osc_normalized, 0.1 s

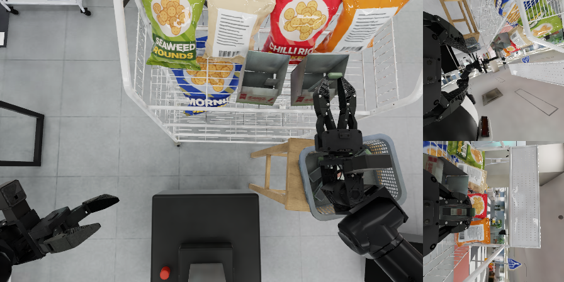R 492 -293 176, 100 0 0, 0 -100 0, 29. L 218 190 186, 29 -94 16, -38 4 92, 94. Camera 300 6 697, 11 -3 -99, -2 -100 3

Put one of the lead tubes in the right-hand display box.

[0.058, -0.006, -0.059, -0.017, -0.011, -0.008, 0.63, 0.000, 0.000, 0.000, 0.000, 0.000, 0.000, -1.00]
